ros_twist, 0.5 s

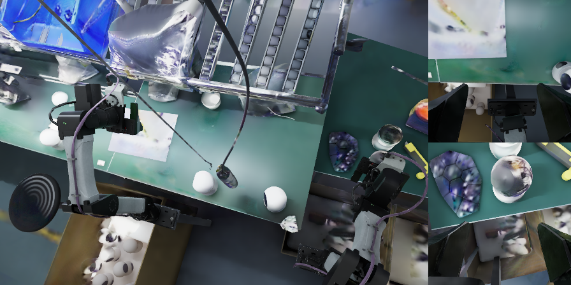R 330 -437 189, 75 -18 -64, -22 -97 1, 87. L 272 391 438, 47 1 -88, 1 -100 0, 87. Camera 54 -184 1259, 24 29 -92, 26 -94 -23

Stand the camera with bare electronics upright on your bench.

right_twist: {linear: {x: 0.017, y: -0.013, z: -0.047}, angular: {x: -0.02, y: -0.10, z: -0.05}}
right_gripper: {position: 0.087}
left_twist: {linear: {x: 0.000, y: 0.000, z: 0.000}, angular: {x: 0.00, y: 0.00, z: 0.00}}
left_gripper: {position: 0.087}
